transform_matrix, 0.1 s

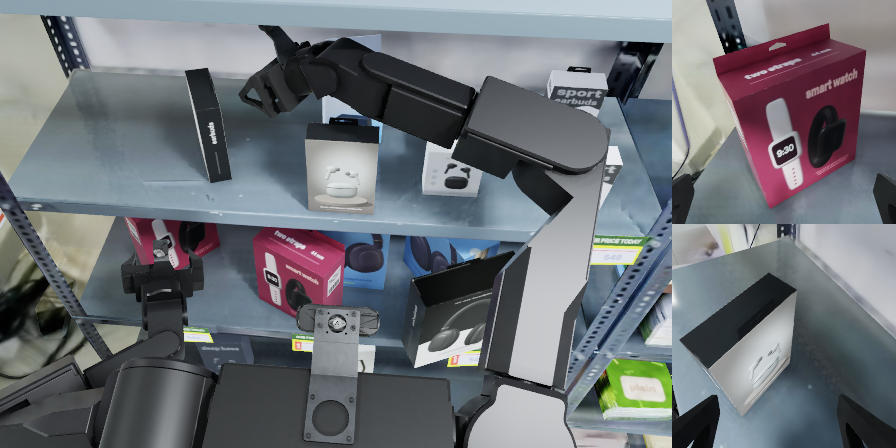R 496 153 572, 41 75 -51, 88 -48 0, 67. L 416 366 213, 92 33 -22, 30 -94 -15, 99. Camera -257 -20 1124, 65 4 -76, 7 -100 0
right matrix: 0.247 0.879 0.408 0.496 0.452 -0.477 0.754 0.153 0.857 -0.002 -0.515 0.572; gripper: 0.067
left matrix: 0.254 0.299 0.920 0.416 -0.077 -0.942 0.327 0.366 0.964 -0.154 -0.216 0.213; gripper: 0.099

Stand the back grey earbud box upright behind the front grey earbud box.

right matrix: 0.279 0.846 0.454 0.487 0.442 -0.533 0.721 0.175 0.852 0.000 -0.523 0.564; gripper: 0.075
left matrix: 0.310 0.271 0.911 0.453 -0.117 -0.941 0.319 0.367 0.944 -0.205 -0.260 0.213
